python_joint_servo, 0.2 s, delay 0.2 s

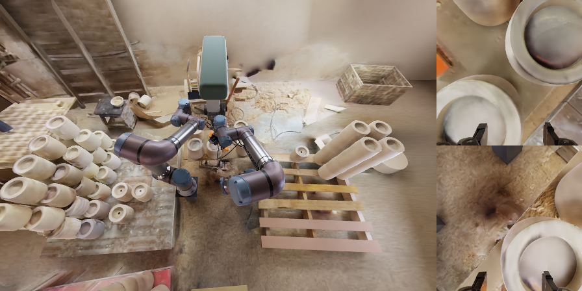R joints 105 -110 132 -112 -89 60, 274 -19 350, 0 0 -100, 71 71 0, 61. L joints 70 -96 122 -116 -90 -64, 427 217 345, 0 1 -100, -71 71 0, 62. Camera -356 -5 1403, 52 -1 -86, 0 -100 0
right.servo_j([1.827, -1.919, 2.300, -1.949, -1.558, 1.054])
right.gripper.move(0.061)
left.servo_j([1.224, -1.673, 2.135, -2.024, -1.574, -1.119])
left.gripper.move(0.062)

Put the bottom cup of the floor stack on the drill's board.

right.servo_j([1.827, -1.955, 2.219, -1.833, -1.558, 1.055])
right.gripper.move(0.087)
left.servo_j([1.224, -1.714, 2.066, -1.914, -1.574, -1.119])
left.gripper.move(0.088)
